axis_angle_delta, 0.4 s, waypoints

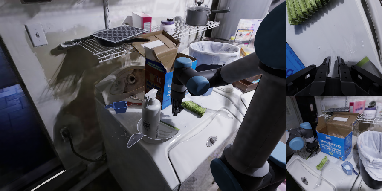R 432 -10 45, 0 0 -100, -90 44 0, 16. Camera 16 537 627, 64 -50 -58, -61 -79 1

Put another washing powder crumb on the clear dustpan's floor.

position: 2.4 -4.1 -2.0; rotation: 0.00 0.01 -1.00 14.3
